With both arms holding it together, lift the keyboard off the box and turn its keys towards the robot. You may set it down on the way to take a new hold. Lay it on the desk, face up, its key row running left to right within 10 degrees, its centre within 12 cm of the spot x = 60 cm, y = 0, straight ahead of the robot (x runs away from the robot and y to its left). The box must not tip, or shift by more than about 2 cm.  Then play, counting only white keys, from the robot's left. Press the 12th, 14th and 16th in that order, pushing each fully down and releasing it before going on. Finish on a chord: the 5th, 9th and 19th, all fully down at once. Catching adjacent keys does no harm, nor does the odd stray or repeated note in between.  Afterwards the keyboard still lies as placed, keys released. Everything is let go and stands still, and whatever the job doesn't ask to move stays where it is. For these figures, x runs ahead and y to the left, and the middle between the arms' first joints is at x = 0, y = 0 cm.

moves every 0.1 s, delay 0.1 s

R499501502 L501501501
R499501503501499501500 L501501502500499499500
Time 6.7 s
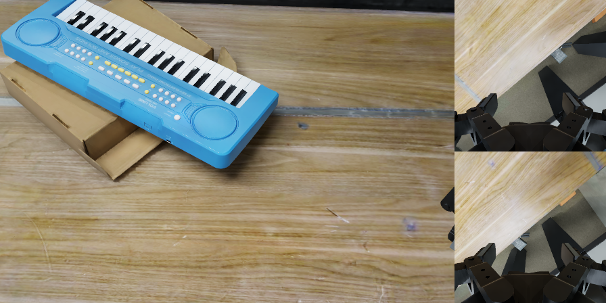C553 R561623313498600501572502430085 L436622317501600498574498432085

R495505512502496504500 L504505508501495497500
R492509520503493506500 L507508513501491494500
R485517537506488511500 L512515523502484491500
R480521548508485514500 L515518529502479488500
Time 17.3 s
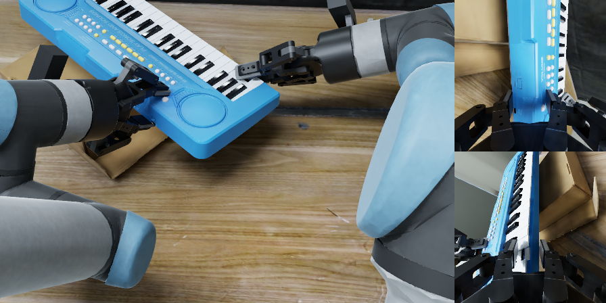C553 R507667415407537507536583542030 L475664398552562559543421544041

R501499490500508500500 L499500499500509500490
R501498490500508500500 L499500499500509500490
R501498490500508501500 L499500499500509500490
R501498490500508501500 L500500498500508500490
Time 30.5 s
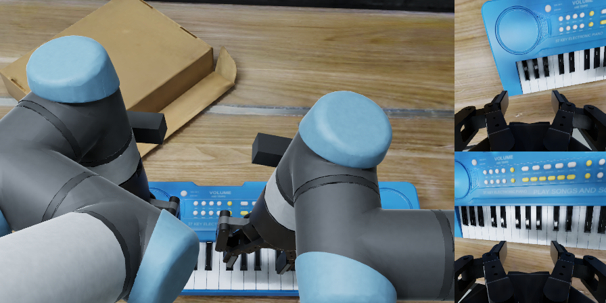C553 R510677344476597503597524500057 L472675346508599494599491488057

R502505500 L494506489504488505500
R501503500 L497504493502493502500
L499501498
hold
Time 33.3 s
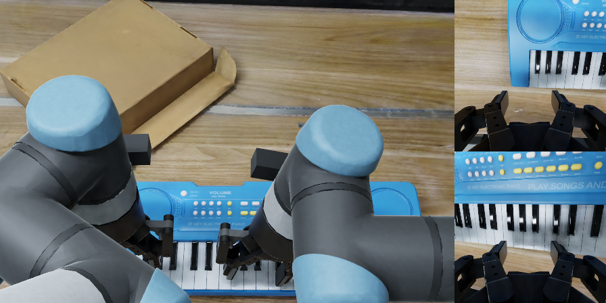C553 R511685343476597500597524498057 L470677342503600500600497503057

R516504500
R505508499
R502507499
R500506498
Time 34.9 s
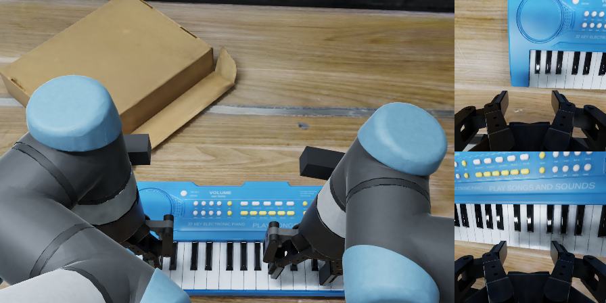C553 R524684343476597501597524498057 L470677342503600500600497503057

R503508499
R500506499 L502501500
R500507499 L504502501
R500506499 L512506501
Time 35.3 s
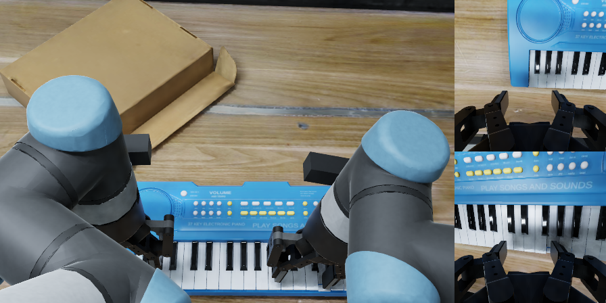C553 R525687343476597501597524498057 L470678342503600500600497503057

R500506498 L519509502
R500503498 L527511502500501501500
R500502498 L530512503
R500494499 L531513503500502500500
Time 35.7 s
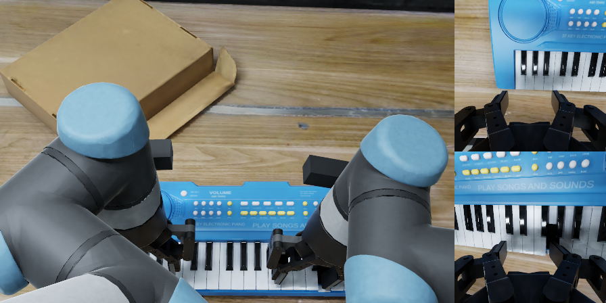C553 R525688343476597501597524498057 L477680343503600500600497503057

R500486499 L531513503
R510484499 L531513503
R519489500 L531513503
R529494500 L527511503500501501500
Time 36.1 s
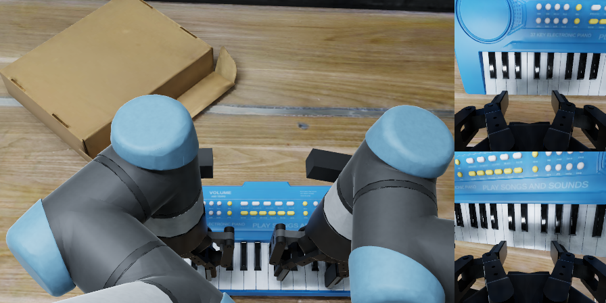C553 R527684343476597500597524498057 L488685343503600500600497501057

R531497500 L523509503
R524501500 L515507502
R515506500 L508507502
R505507499 L502506501
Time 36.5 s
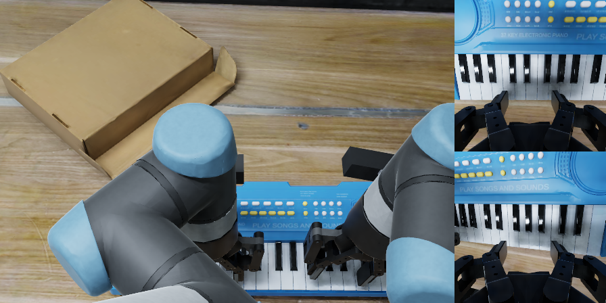C553 R537684343476597501597524498057 L496688343503600500600497500057

R502507498 L501506501
R500505498 L500506501
R500505499 L500506501
R500505499 L499506500
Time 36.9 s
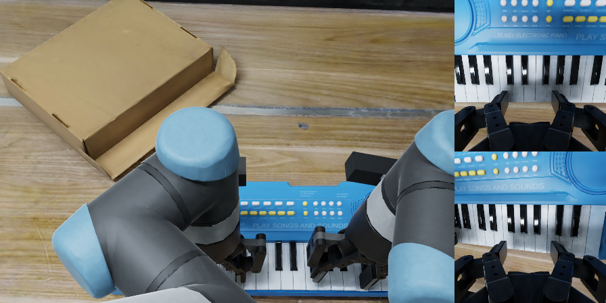C553 R537686343476597501597524498057 L496689344503600501600497500057

R500505499 L499506500
R500504498 L499506500
R500504498 L499506500
R500503498 L499504500
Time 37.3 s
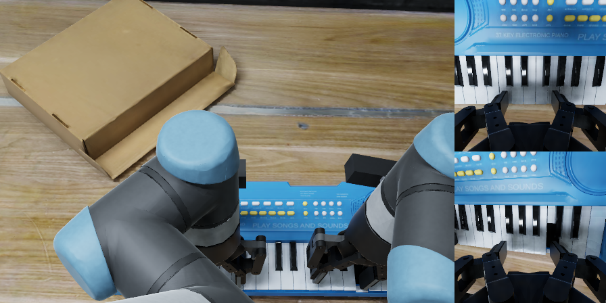C553 R538687343476597501597524498057 L496690344503600501600497500057

R500503498 L499503500
R499502498 L499503500
R499502498 L499503500
R499501498 L499502500
R500501498 L499502500
R500501498 L499502500
R499501498 L499502500
R499501498 L499502500
R499501499
R499501499
R499501498
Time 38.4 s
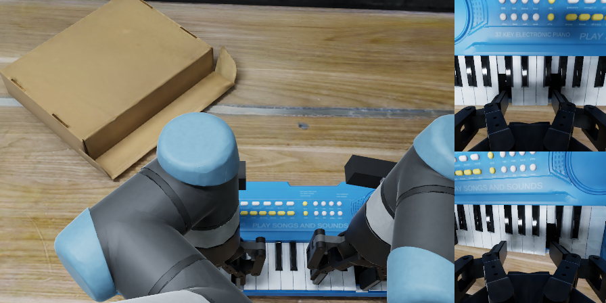C553 R538688343476597501597524498057 L496691344503600500600497500057

R499501498
R499501498
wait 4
R500497500 L500497500
R500493500 L500494500
R501484500 L499485500
R501477500 L499478500
R509465498500500500528 L492466498500500499528
R516458496500500500528 L485458495500500499528
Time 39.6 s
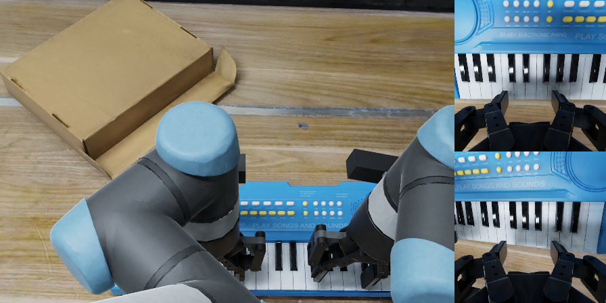C553 R538682342476597500597524498058 L496686343502600500600498500058

R524456493501500500527 L478456492500500499525
R526459492501500500515 L476459491500500500513
R528465491 L475466490
R528468492 L474470490
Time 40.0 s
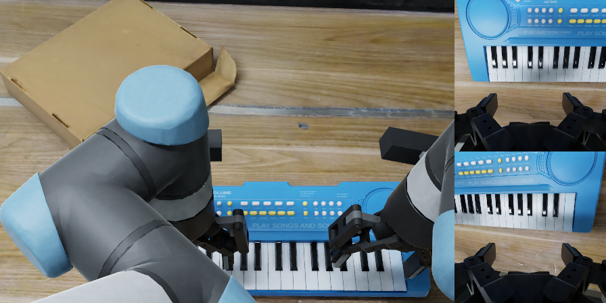C553 R545668338476597499597524498085 L488671340503600500600497500085

R521478494 L480479492
R515483496 L486485495
R507492499 L494493498
R505494501 L497496499
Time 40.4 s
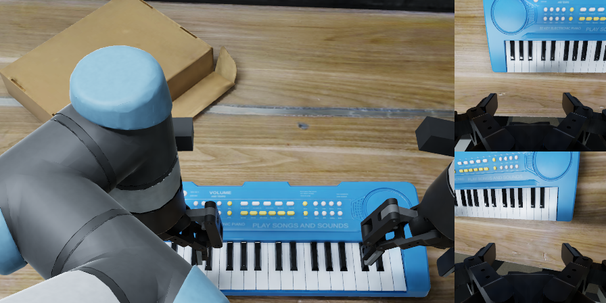C553 R551661336475597499597525498085 L481664338503600500600497500085

R502497502
R502498502
R502498502
R502498502
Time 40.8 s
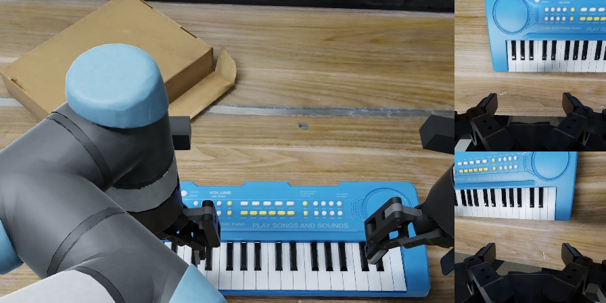C553 R552661336476597500597524498085 L481664338503600500600497500085

R501498501
R501498501
R501498501
R501498501
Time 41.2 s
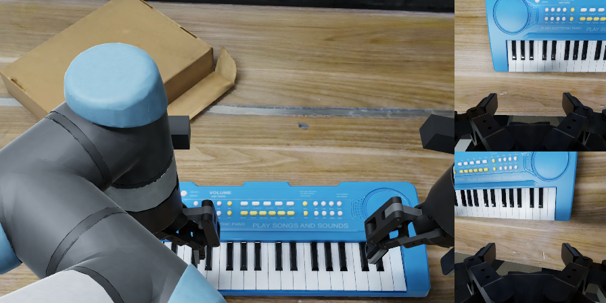C553 R552661336476597500597524498085 L481664338503600500600497501085

R501498501
R501499501
hold
hold
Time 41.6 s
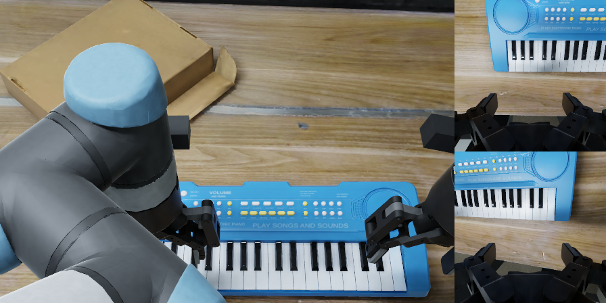C553 R552660336476597500597524498085 L481664338503600500600497501085

done
